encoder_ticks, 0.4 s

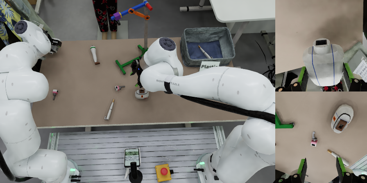R joints 58 -8 -14 -133 18 145 99, 404 -4 156, 10 36 -93, -91 -35 -24, 62. L joints -4 23 14 -107 -29 155 -132, 733 491 68, 43 -7 -90, 27 96 5, 68. Camera -140 -8 1093, 45 -1 -89, -4 -100 -1
2712,1958,1890,537,2249,3693,3171,62,2007,2315,2209,827,1722,3817,542,68

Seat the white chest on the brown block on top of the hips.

2751,1909,1891,599,2223,3700,2950,62,2046,2262,2128,810,1745,3739,872,28
